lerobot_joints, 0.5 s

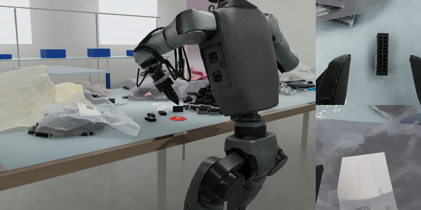R joints -9 -47 -48 -39 7 81 76, 243 -272 184, 73 33 -60, 40 -92 -2, 82. L joints -79 26 -67 32 -15 11 -72, 278 -30 41, -27 -49 -83, -88 47 1, 47. Camera -640 752 242, 78 -60 -18, -61 -79 0
{"right_j1.pos": -9.0, "right_j2.pos": -46.7, "right_j3.pos": -47.9, "right_j4.pos": -39.0, "right_j5.pos": 7.2, "right_j6.pos": 80.5, "right_j7.pos": 76.4, "right_grip.pos": 100, "left_j1.pos": -78.6, "left_j2.pos": 26.3, "left_j3.pos": -67.5, "left_j4.pos": 31.6, "left_j5.pos": -15.0, "left_j6.pos": 10.9, "left_j7.pos": -72.5, "left_grip.pos": 58}

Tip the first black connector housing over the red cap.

{"right_j1.pos": -9.0, "right_j2.pos": -46.7, "right_j3.pos": -47.9, "right_j4.pos": -39.0, "right_j5.pos": 7.2, "right_j6.pos": 80.5, "right_j7.pos": 76.4, "right_grip.pos": 100, "left_j1.pos": -78.2, "left_j2.pos": 26.4, "left_j3.pos": -67.0, "left_j4.pos": 30.9, "left_j5.pos": -15.7, "left_j6.pos": 11.0, "left_j7.pos": -72.4, "left_grip.pos": 59}
